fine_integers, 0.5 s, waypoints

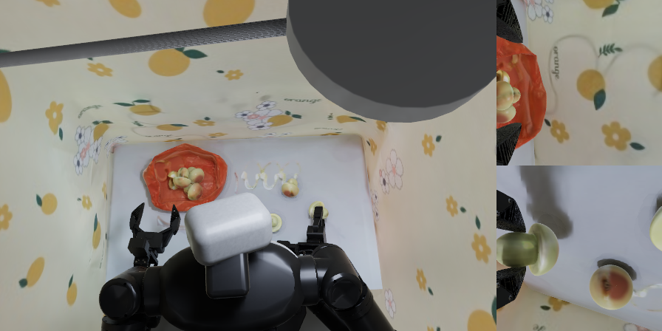R 223 -312 70, 71 -32 -63, 69 14 71, 42. L 269 236 232, 96 -12 -26, -13 -99 -1, 92. Camera 6 -47 1377, 30 -1 -95, -7 -100 -1
22314,-31184,6977,16055,16163,3888,4178,26897,23645,23203,24311,-1652,18663,9240

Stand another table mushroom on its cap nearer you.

21316,-31114,6377,13528,18314,618,2659,26897,23645,23203,24311,-1652,18663,9240
